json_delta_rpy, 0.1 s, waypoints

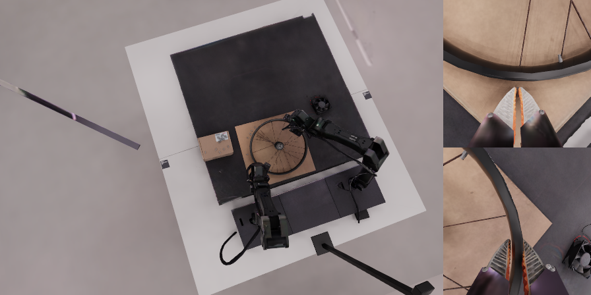R 412 -66 105, 40 1 -92, 60 -75 26, 14. L 219 188 23, 27 -33 -90, -78 -63 0, 5. Camera 196 416 1303, 18 -6 -98, -33 -94 0

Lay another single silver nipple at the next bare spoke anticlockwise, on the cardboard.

{"right": {"position": {"x": 1.1, "y": 2.3, "z": 1.0}, "rotation": {"roll": 0.3, "pitch": 0.2, "yaw": 0.0}, "grip": 0.10}, "left": {"position": {"x": -1.0, "y": -0.7, "z": -4.9}, "rotation": {"roll": -0.1, "pitch": 1.2, "yaw": 0.0}, "grip": 0.00}}
